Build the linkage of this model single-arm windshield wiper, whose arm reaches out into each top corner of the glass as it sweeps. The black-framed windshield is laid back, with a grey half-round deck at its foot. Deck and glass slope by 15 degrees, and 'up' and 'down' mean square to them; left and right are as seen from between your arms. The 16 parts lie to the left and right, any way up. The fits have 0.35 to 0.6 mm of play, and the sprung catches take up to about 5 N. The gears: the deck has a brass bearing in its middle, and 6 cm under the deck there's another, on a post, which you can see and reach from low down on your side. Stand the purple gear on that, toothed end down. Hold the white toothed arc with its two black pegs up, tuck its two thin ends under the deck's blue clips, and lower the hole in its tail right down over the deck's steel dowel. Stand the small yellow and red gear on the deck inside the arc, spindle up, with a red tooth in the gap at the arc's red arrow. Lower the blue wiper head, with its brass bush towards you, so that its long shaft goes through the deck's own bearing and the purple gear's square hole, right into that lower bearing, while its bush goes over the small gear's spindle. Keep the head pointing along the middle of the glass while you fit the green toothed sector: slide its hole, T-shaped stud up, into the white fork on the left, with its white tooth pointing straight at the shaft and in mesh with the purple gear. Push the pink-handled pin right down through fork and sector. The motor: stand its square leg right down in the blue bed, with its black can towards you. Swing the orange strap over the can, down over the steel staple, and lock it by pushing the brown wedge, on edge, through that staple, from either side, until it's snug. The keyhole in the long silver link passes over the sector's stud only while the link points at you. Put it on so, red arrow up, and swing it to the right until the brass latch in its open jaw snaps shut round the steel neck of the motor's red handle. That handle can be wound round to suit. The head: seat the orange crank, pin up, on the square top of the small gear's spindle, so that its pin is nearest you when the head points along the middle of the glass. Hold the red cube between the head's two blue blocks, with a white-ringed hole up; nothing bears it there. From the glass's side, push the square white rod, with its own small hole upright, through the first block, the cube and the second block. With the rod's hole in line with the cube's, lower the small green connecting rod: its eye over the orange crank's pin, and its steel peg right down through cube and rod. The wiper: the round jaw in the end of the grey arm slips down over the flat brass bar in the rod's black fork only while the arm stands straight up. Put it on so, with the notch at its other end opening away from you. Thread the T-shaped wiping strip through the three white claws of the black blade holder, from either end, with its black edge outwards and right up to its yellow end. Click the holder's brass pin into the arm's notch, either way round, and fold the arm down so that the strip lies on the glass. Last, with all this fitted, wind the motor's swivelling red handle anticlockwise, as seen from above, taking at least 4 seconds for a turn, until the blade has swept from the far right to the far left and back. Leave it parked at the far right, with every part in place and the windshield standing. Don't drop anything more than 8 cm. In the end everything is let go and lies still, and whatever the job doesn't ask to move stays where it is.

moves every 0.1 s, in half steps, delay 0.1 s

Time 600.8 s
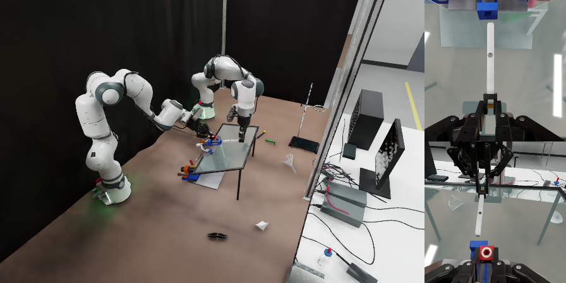C536 R503714548582551472469497405018e380612501 L546712539501600500531500595017e513649654

R508502517
R505502511
hold
hold
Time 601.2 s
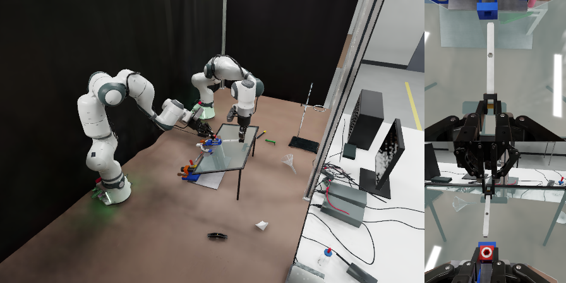C536 R505714551582550473470499405018e382612502 L546712539501600500531500595017e513649654

R498498496
R498498496
R496498496
R500506496
R502514496502500502490
R504524496502500504490
R506530497501498506490
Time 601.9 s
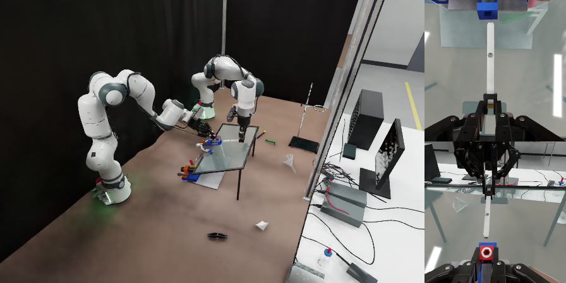C536 R505714551582550473470499405018e383613502 L546712539501600500531500595017e513649654

R508532499503498508490
R508532501503498506490
R510526503505498507490
R510524505505498507490
